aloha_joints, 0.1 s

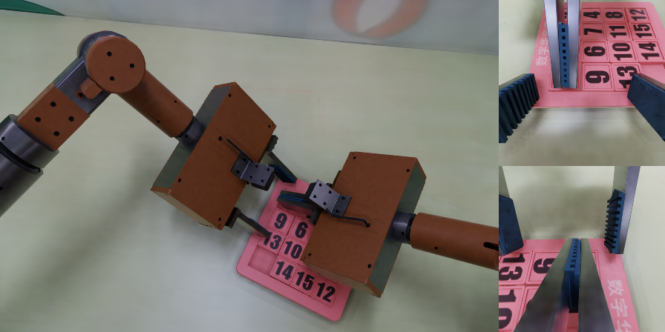R joints 96 -107 -83 -92 30 77 -72, 398 -25 26, 38 68 -63, 88 -48 1, 0. L joints -116 -93 133 -80 -58 86 70, 396 -1 26, -32 -63 -71, -89 45 0, 79. Camera 242 41 556, 37 -2 -93, -1 -100 1
[-2.017, -1.619, 2.324, -1.404, -1.010, 1.504, 1.224, 0.90, 1.674, -1.866, -1.449, -1.605, 0.529, 1.347, -1.264, 0.00]

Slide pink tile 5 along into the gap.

[-2.017, -1.619, 2.324, -1.404, -1.010, 1.504, 1.224, 0.90, 1.646, -1.877, -1.467, -1.631, 0.509, 1.351, -1.256, 0.00]
